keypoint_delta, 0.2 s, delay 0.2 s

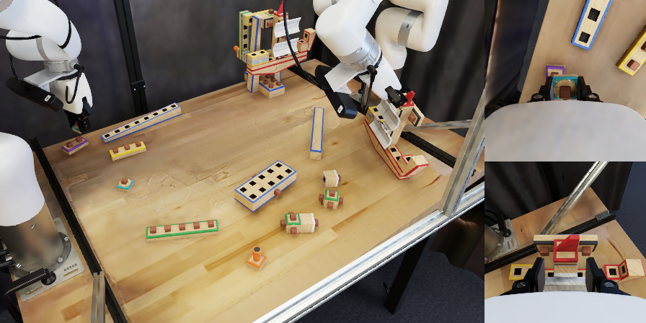R 371 489 842, 66 70 26, 22 15 -96, 44. L -446 624 910, -1 100 0, 84 1 -54, 31. Camera 700, 0 64 77, 100 0 0

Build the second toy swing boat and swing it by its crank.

R500500500499499504501500495 L480525506474500514527500483
